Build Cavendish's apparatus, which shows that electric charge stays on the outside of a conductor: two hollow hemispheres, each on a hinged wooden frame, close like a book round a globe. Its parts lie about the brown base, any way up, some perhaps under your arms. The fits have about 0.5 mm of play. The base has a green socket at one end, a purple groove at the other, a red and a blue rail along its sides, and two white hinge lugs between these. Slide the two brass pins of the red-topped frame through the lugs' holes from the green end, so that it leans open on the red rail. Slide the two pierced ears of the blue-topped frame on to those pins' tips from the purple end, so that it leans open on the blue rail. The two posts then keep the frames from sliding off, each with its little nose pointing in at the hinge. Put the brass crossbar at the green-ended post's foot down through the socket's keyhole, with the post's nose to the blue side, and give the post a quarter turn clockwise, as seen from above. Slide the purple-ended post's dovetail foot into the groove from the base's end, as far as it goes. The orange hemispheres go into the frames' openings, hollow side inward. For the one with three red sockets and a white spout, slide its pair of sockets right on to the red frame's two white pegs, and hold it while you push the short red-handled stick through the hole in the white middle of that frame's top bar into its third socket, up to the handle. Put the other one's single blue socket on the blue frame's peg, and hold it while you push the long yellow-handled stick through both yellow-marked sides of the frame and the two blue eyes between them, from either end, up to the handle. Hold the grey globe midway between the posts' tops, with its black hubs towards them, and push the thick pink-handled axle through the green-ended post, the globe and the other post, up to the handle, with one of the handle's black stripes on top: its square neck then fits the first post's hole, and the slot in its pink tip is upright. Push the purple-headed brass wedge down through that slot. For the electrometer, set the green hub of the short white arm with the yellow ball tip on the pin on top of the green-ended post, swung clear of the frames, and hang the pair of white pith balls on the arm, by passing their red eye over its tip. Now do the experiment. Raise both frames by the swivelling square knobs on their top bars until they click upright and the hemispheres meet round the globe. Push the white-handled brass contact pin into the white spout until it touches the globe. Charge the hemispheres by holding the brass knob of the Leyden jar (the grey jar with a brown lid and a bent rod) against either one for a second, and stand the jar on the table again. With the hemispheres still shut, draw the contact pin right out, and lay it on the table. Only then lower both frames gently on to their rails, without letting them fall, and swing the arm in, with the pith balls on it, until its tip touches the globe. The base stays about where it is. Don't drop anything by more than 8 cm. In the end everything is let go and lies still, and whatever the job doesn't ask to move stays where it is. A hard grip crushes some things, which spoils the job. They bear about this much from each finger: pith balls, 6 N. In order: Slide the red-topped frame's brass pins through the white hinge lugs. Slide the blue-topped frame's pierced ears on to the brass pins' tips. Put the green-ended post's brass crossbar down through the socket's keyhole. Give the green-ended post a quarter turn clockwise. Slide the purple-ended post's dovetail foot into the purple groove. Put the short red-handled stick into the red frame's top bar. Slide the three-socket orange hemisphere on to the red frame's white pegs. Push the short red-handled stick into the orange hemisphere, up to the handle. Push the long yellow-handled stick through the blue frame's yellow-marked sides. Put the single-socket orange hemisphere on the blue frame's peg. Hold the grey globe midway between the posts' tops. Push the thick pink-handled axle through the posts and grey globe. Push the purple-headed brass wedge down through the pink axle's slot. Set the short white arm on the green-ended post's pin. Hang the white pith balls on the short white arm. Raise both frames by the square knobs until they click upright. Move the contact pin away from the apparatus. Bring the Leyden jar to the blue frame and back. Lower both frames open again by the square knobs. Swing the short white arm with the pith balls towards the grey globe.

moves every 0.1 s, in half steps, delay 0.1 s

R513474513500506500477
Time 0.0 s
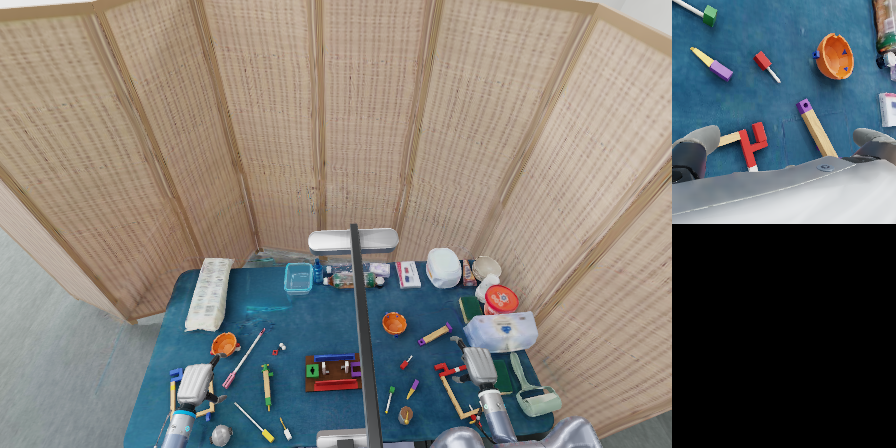C546 R597768361449576541503454589099e625695285 L416764345553575540488460591103e388690274

R527450527500512498477
R534432540502516498470
R532430540500518500481
R544430546498524498475
R553430555498530498484
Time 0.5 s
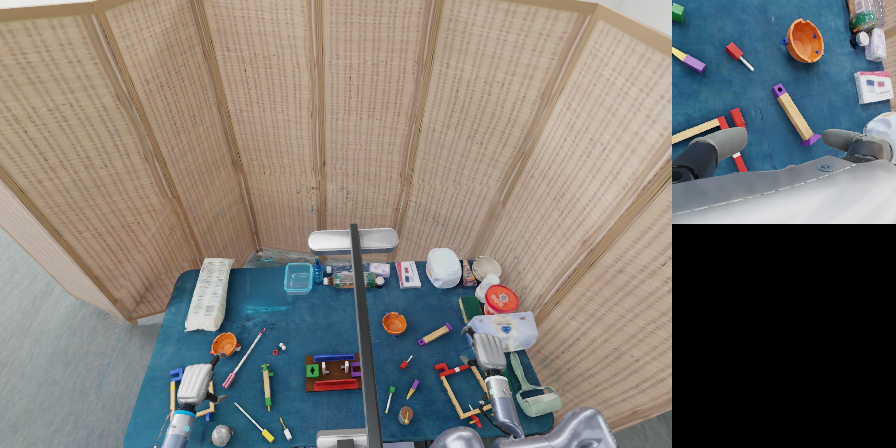C546 R607753371459577548518455587048e625686288 L416764345553575540488460591103e388690274

R555450553496534500479
R552470549494536500486
R529488529496522502494
R525496525496522502500
R539506528492532500500
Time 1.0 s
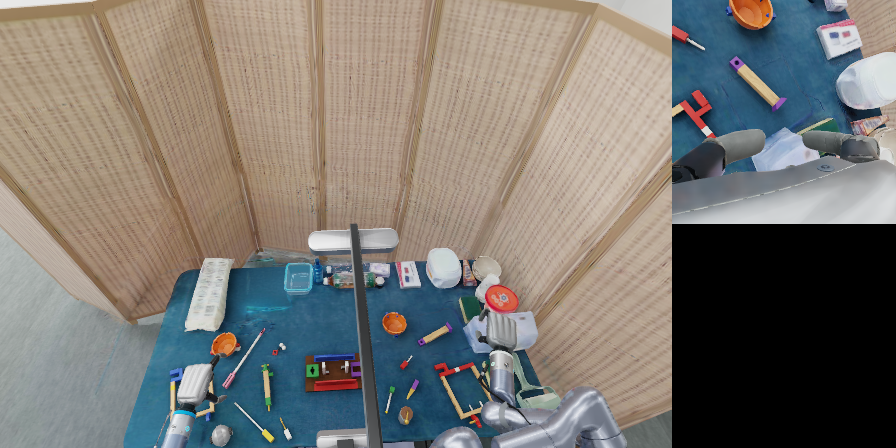C546 R618748380473581553539459582030e622680296 L416764345553575540488460591103e388690274

R535510530492536502500
R527516521490536503500
R518524509488536503500
R512528501486534503500
R501536490484534503500
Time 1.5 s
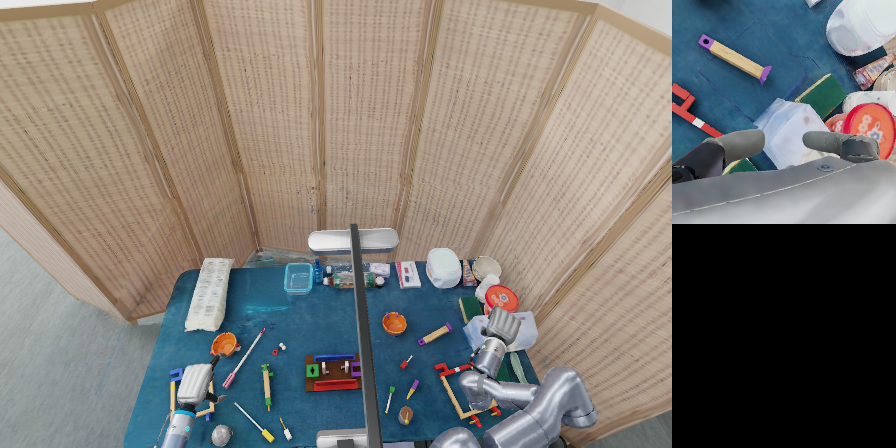C546 R624754382489587549564468570030e617686308 L416764345553575540488460591103e388690274

R495538482482534503500
R483542471480532503500
R480544465480532503500
R470546458480528503500
R466544454480526503500
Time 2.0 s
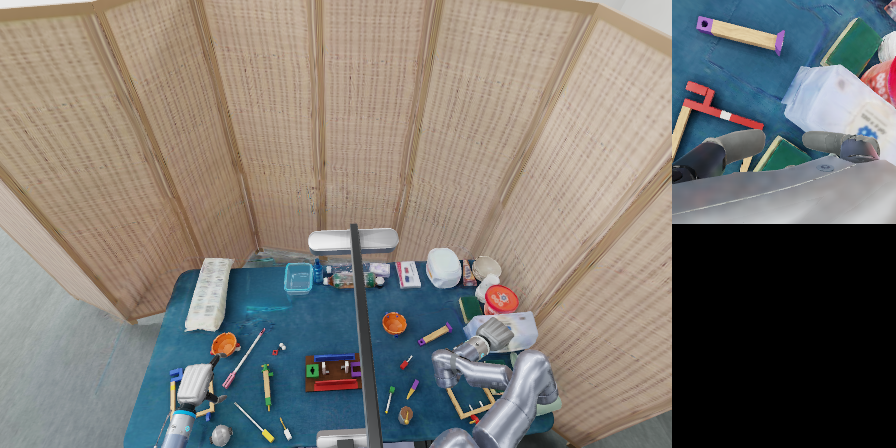C546 R620765374499594534581481555030e609695320 L416764345553575540488460591103e388690274

R474532465484518503500
R474532467486514503500
R472540461484516503500
R466546458482518503500e458524530
R468548460484516501500e456522530
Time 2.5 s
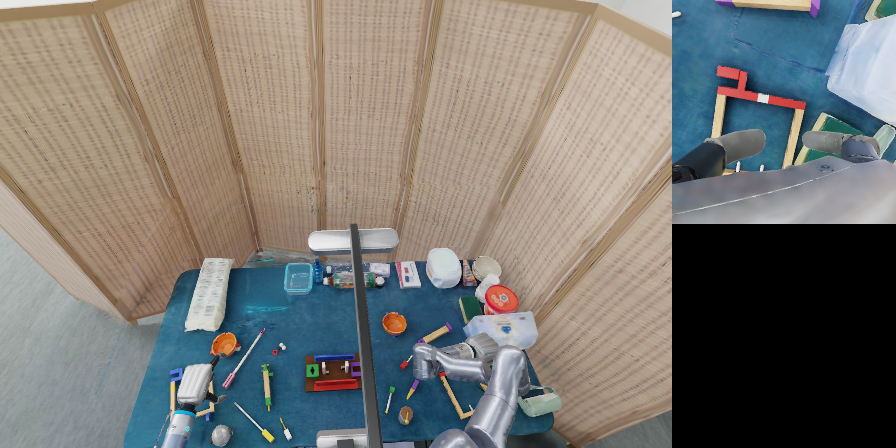C546 R613774365500598522589490545030e602703325 L416764345553575540488460591103e388690274

R470552460484514501500
R470556458484514501500
R472556463488512501500
R472560465488508501500e461528512
R476556469488508501500e461520514
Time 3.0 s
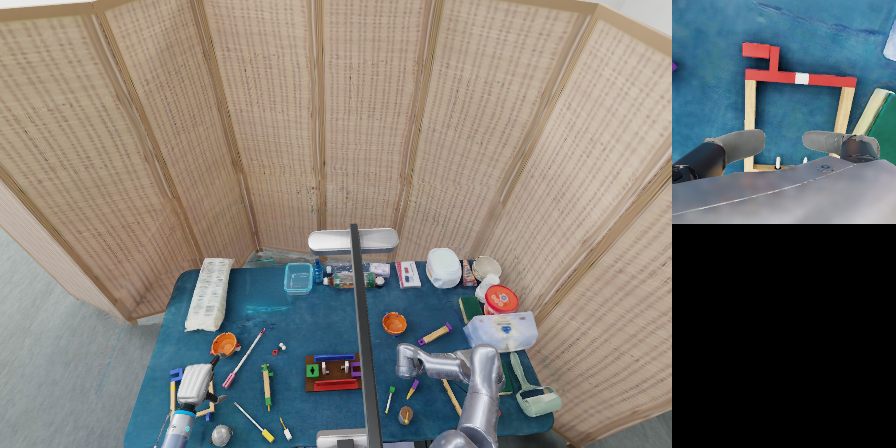C546 R605790355500600509594497535030e592712329 L416764345553575540488460591103e388690274

R483536481492504502500
R487528485496504502500
R489528483494504500500
R487530483494504500500
R489524487e478502509
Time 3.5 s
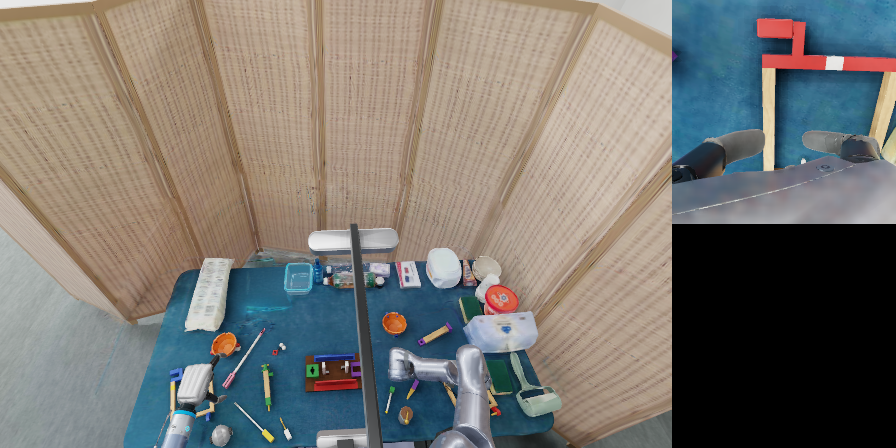C546 R602797351500600504595499531029e587715331 L416764345553575540488460591103e388690274

R492518492496502502500e481496511
R494514492
R496512494
R494514494498502500500
R494512494
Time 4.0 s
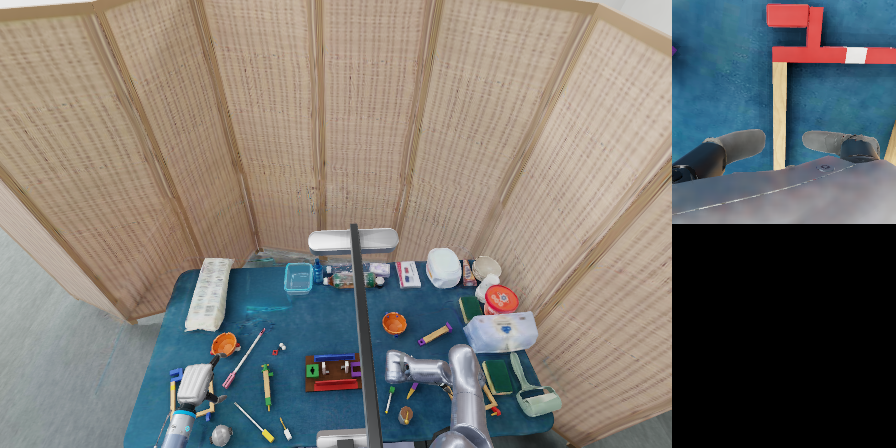C546 R601801349499600502595500530029e584716332 L416764345553575540488460591103e388690274

R494512494498502500500e484498507
R496508496e486492509
hold
hold
hold
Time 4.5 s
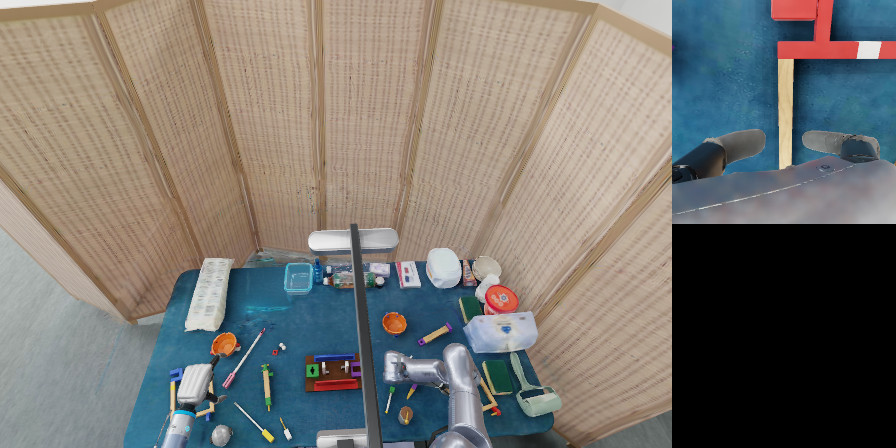C546 R600802348499600501596501529029e581717332 L416764345553575540488460591103e388690274

hold
R500504502
R500510500
R498516500
R498516500
R500516498
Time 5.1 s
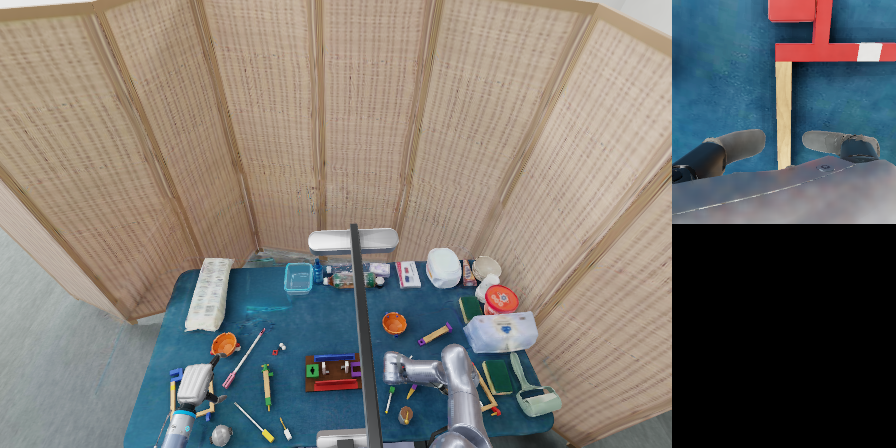C546 R600805348499600501596500529029e580718332 L416764345553575540488460591103e388690274

R500516498
R500516498
R500512498
R500512498
R500514498
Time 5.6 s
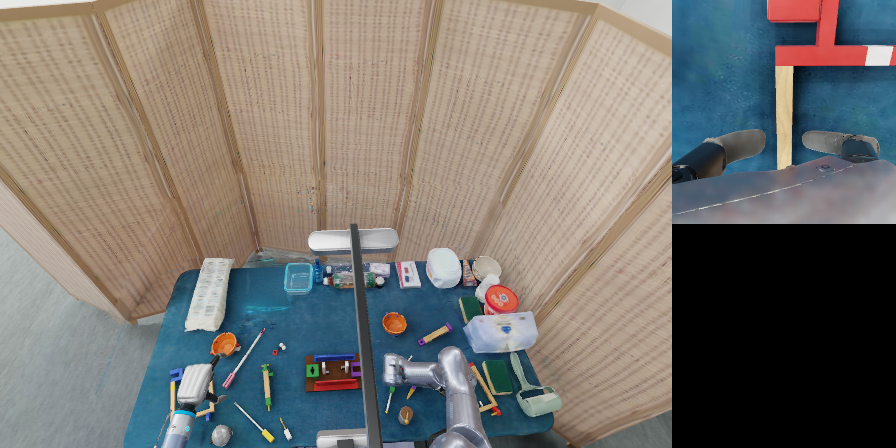C546 R600808348499600501596500529029e579720331 L416764345553575540488460591103e388690274

R500516498
R500512498498498500488
R500506498498498500488
R500504498
R500506498
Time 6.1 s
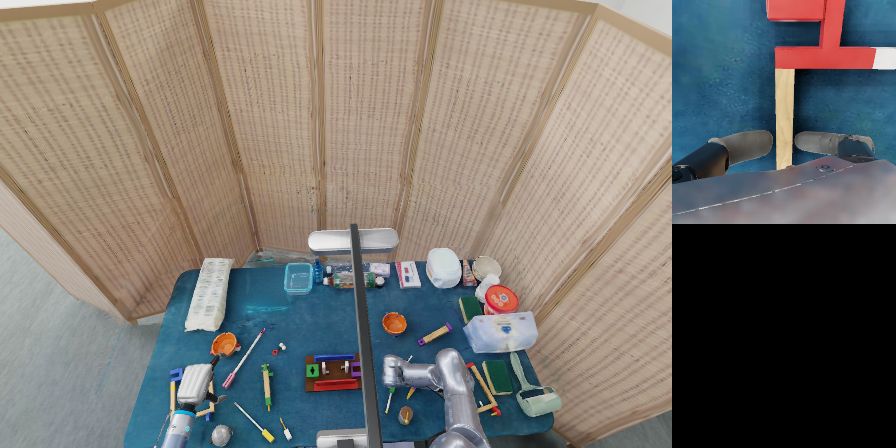C546 R600810348499600501596500530017e578721331 L416764345553575540488460591103e388690274

R500508498
R500508498
R500500500
hold
hold
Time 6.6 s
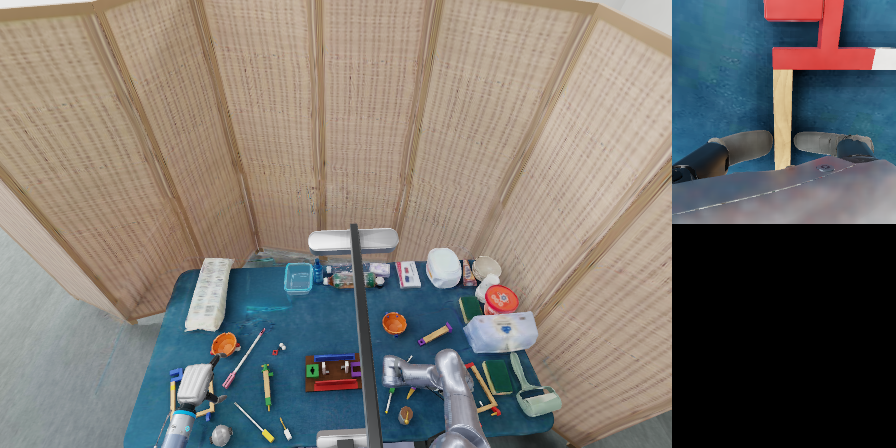C546 R600810349500600501595500530017e578721331 L416764345553575540488460591103e388690274

hold
hold
R500502498500500500483
R500502500500500498483
R500500500500500498492
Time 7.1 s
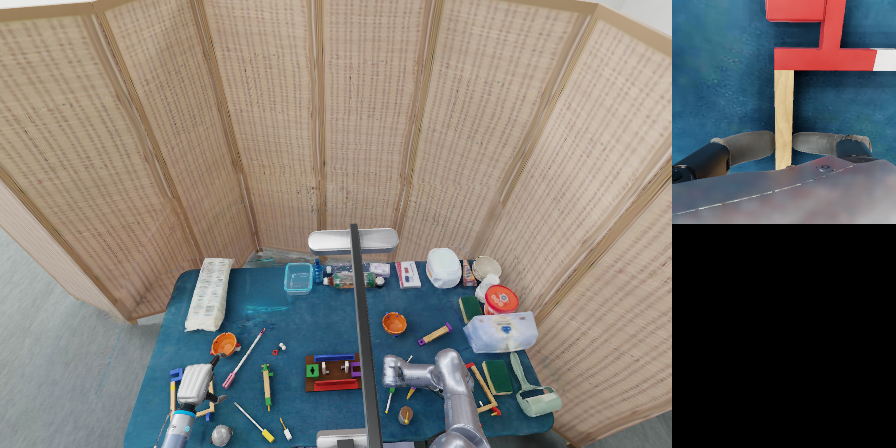C546 R600810348500600501596500530012e578721331 L416764345553575540488460591103e388690274

R500500500500500500492
R500500500500500500492
R500478500
R500456500
R504440502
